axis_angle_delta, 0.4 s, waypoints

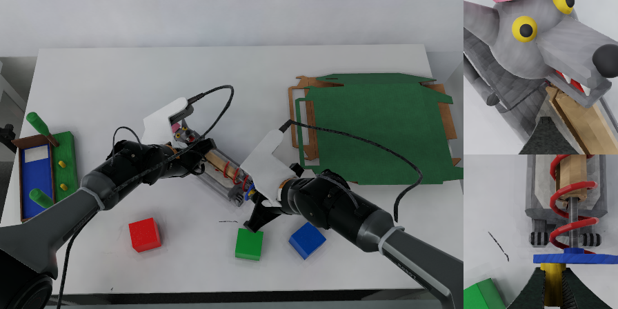R 259 -42 105, 30 38 -87, 78 -62 0, 13. L 342 83 81, 36 -30 -88, 30 -86 42, 0. Camera 4 -3 850, 42 1 -91, 0 -100 -1

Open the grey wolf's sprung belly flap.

right position: 0.2 0.1 0.0; rotation: -0.13 0.74 -0.67 0.3; gripper: 0.0
left position: 0.4 -0.2 -0.1; rotation: 0.95 -0.21 0.24 0.4
